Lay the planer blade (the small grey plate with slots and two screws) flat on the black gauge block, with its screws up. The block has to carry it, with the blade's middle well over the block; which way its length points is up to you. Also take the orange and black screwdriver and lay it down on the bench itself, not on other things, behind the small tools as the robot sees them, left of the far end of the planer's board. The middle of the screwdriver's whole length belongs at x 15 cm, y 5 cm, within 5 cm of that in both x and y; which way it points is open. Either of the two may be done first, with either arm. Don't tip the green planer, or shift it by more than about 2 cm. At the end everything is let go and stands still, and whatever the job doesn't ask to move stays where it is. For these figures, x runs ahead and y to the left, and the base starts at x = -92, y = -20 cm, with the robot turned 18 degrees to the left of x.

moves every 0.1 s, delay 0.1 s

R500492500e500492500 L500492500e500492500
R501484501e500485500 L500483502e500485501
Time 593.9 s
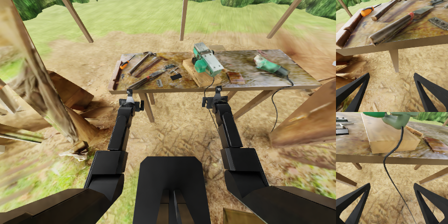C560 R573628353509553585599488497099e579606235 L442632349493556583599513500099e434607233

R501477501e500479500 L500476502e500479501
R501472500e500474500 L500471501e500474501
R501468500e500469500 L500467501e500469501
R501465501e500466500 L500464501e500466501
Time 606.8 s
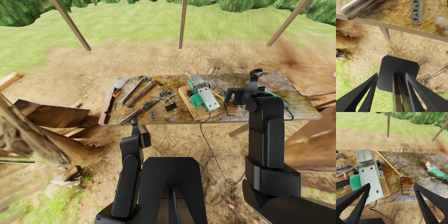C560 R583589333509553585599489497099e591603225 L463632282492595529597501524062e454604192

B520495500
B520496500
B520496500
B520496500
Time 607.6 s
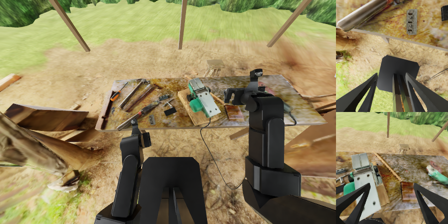C560 R583589333509553585599489497099e591603225 L463632282492595529597501524062e454604192

B519495500
B519495500
B519495500
B520495500
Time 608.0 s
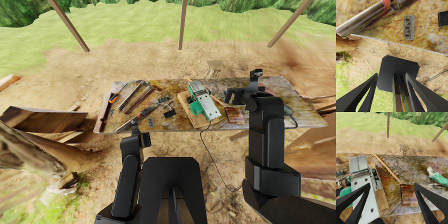C560 R583589333509553585599489497099e591603225 L463632282492595529597501524062e454604192

B520495500
B520495500
B520495500
B520495500
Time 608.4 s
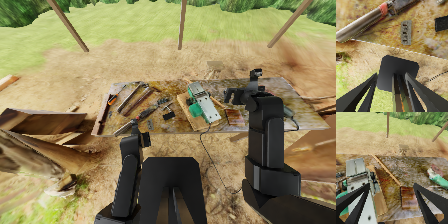C560 R583589333509553585599489497099e591603225 L463632282492595529597501524062e454604192

B520495500
B520495500
B520495500
B520495500
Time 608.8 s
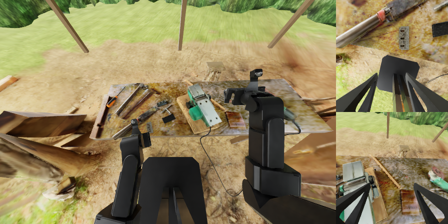C560 R583589333509553585599489497099e591603225 L463632282492595529597501524062e454604192

B519495500
B519495500
B519496500
B520496500
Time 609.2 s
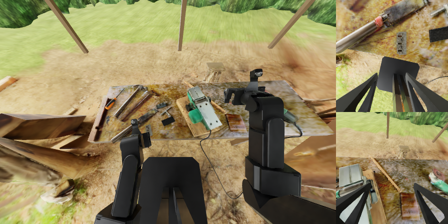C560 R583589333509553585599489497099e591603225 L463632282492595529597501524062e454604192

B520496500
B520495500
B520495500
B520495500
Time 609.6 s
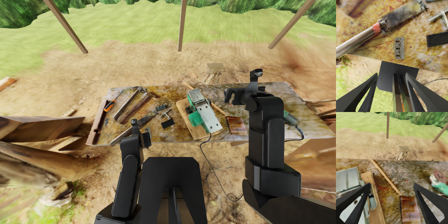C560 R583589333509553585599489497099e591603225 L463632282492595529597501524062e454604192

B520495500
B520495500
B520495500
B520495500
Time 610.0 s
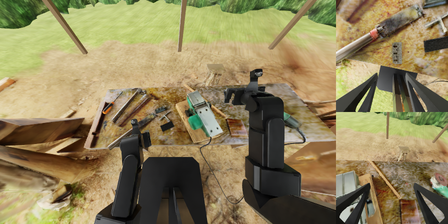C560 R583589333509553585599489497099e591603225 L463632282492595529597501524062e454604192

B519495500
B519495500
B519495500
B520495500
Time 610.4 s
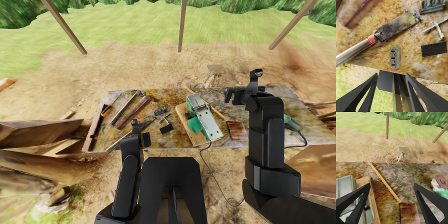C560 R583589333509553585599489497099e591603225 L463632282492595529597501524062e454604192

B520495500
B520495500
B515496500
B510497500
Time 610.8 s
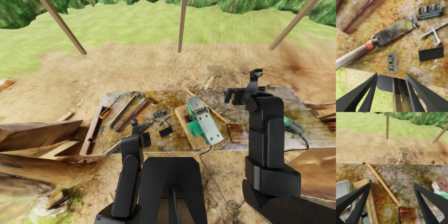C560 R583589333509553585599489497099e591603225 L463632282492595529597501524062e454604192

B505498500
hold
hold
hold
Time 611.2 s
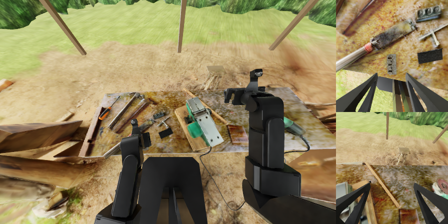C560 R583589333509553585599489497099e591603225 L463632282492595529597501524062e454604192

L501509497497499499500
L502518495495499498500
L502530494492498498500
L500539493491497499500e492501506
L500539495494498499500e489501506
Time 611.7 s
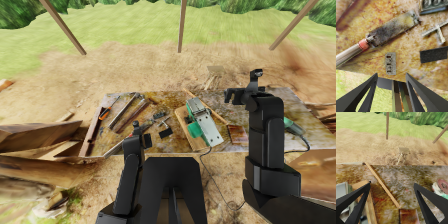C560 R583589333509553585599489497099e591603225 L464639281495597524597499526062e454604193

L499536497496502501500
L499523496497501501500
L500510496
L499503498
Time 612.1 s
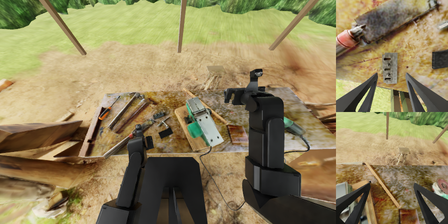C560 R583589333509553585599489497099e591603225 L465649280495598521596499526062e452604194

L499502499
L499502498
L499502499
L499503498
L499502498
L499503498
L499503498
L499503498
L499503498
L499503498
L499502498
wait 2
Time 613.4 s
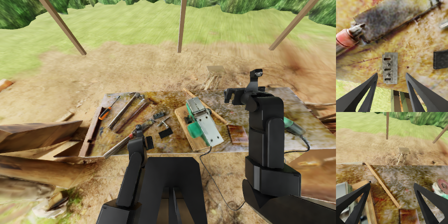C560 R583589333509553585599489497099e591603225 L465649280495598520596500526062e452604194

hold
L498503499
L497506499
L498508498
L498508498e488500504
L499508498e486500504
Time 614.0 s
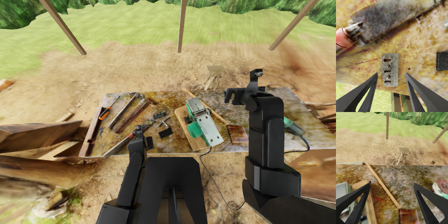C560 R583589333509553585599489497099e591603225 L464651280495598520596499527062e451604194

L498507500
L500500500500500500500
L500500500
hold
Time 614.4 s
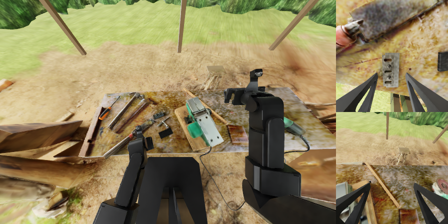C560 R583589333509553585599489497099e591603225 L464652280495598521596499527062e448604194

hold
L500500500500500500460
L500500500500500500460
L500500500500500500460
L500500500500500500466
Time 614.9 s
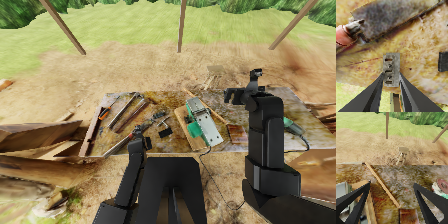C560 R583589333509553585599489497099e591603225 L464652279495598521596499528034e448604194

L500500500500500500466
L500500500500500500466
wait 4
L503487501
L505473502
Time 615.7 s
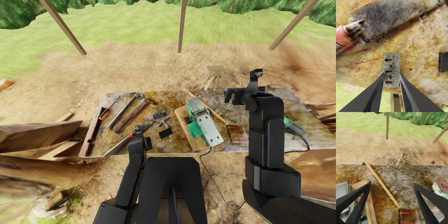C560 R583589333509553585599489497099e591603225 L464652279494598520596500528034e448604195

L514470509502513499490
L522471518504526498490
L522481520504532500490
L521487521504533501490
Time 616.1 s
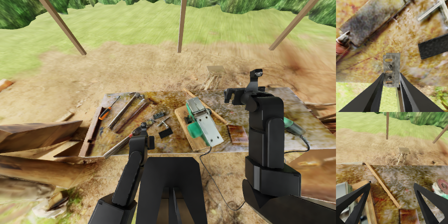C560 R583589333509553585599489497099e591603225 L470645281500598518600499503034e443605200

L527492518502534500490
L527495518502533500490
L524498516501533501490
L524499515500534502490
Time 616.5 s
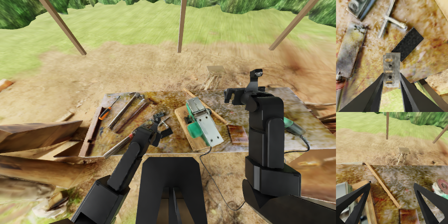C560 R583589333509553585599489497099e591603225 L482642288512598518589498454034e431606215

L524499517501533502490
L525499518501533501490e482490560
L521506514500529501490e485488556
L514513514501525503490
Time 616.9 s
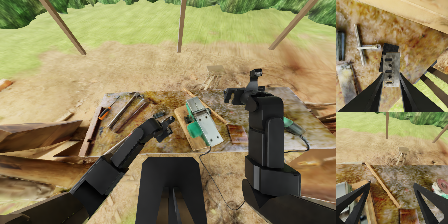C560 R583589333509553585599489497099e591603225 L493642294520597511557498418034e425604234

L508511505499513502490
L503505500499503502490
L502500498
L503499498
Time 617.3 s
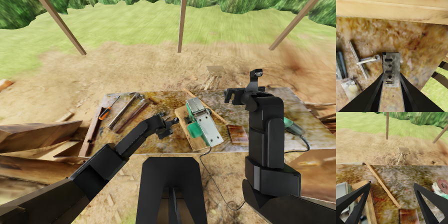C560 R583589333509553585599489497099e591603225 L495645297519598508542499409034e424601245

L502499498
L502499498
L501499499
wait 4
L500502500
L500506499
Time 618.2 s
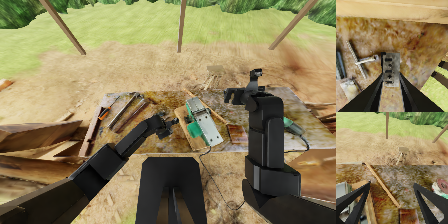C560 R583589333509553585599489497099e591603225 L496645297519598508542500409034e424601245

L500508499
L499510498e494496506
L499509498e493495507
L496508500
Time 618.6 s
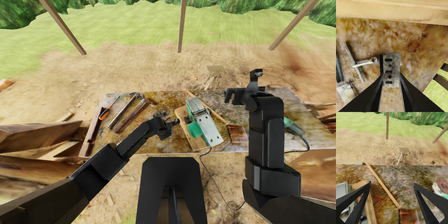C560 R583589333509553585599489497099e591603225 L497648296519598509542500409034e423601245

L495507503
L497505502
L497502502
L497501502
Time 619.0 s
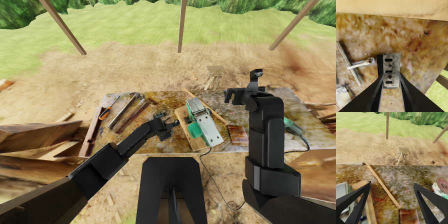C560 R583589333509553585599489497099e591603225 L497650296519598508541499409034e423601246

L498500503
L497500503
L497500503
L497500503
L497500503
L497500503
L498500502
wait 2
